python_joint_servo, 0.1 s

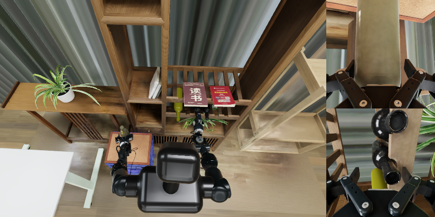R joints 41 6 56 16 39 23 8, 612 -229 -360, 99 -1 -13, -13 1 -99, 86. L joints -22 3 -69 -24 -128 -4 16, 478 398 -514, 83 24 -50, -28 96 1, 87. Camera -111 30 897, 52 2 -85, 5 -100 0
right.servo_j([0.724, 0.098, 0.969, 0.275, 0.673, 0.405, 0.140])
right.gripper.move(0.086)
left.servo_j([-0.391, 0.044, -1.199, -0.427, -2.227, -0.078, 0.275])
left.gripper.move(0.087)

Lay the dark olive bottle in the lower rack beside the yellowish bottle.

right.servo_j([0.625, 0.044, 0.952, 0.466, 0.654, 0.345, 0.210])
right.gripper.move(0.087)
left.servo_j([-0.434, 0.027, -1.199, -0.352, -2.227, -0.059, 0.298])
left.gripper.move(0.046)
